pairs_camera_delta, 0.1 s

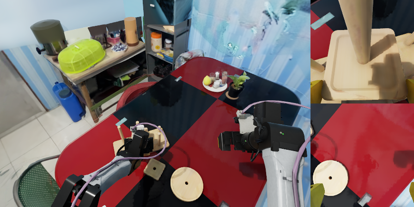R 304 148 610, 2 28 96, 100 2 -3, 94. L -81 189 845, -2 -14 99, 100 -4 2, 85. Camera 852, -3 -69 -72

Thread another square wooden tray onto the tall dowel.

R: position x=+0 y=+0 z=+0 | L: position x=+1 y=+13 z=+15 rotation rx=+1.5 ry=+0.0 rz=-0.7 grip=-41
